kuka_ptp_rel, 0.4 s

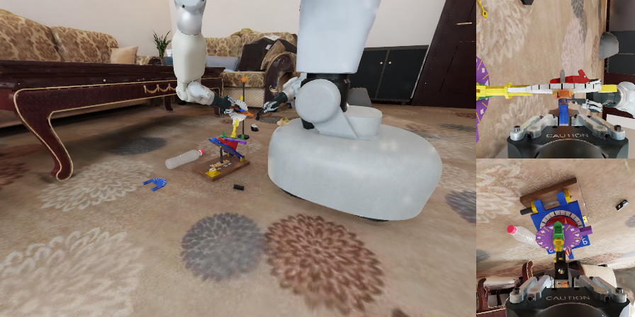R joints -52 20 -31 96 -130 -19 25, 347 -166 254, 42 80 -43, -84 52 15, 20. L joints -19 -65 104 -65 -129 42 49, 393 -42 289, -33 -86 -38, -6 -39 92, 13. Camera -126 840 474, 47 -78 -41, -86 -52 0

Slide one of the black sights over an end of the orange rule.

R: PTP_REL {A1 0.13, A2 0.52, A3 0.34, A4 0.53, A5 0.37, A6 -0.01, A7 0.28}
R: GRIP(0.0)
L: GRIP(0.0)
